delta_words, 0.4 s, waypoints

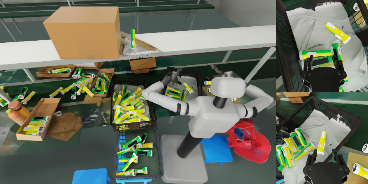R 707 976 1072, -51 67 55, 83 21 51, 50. L 440 1032 1060, 39 80 46, 84 -11 -53, 63. Camera 1195, 1 74 67, 100 -1 0

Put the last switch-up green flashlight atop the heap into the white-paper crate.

R right 0 open 1 L left 148 up 33 near 29 tipaway 5 cw 4 tipleft 3 open 1
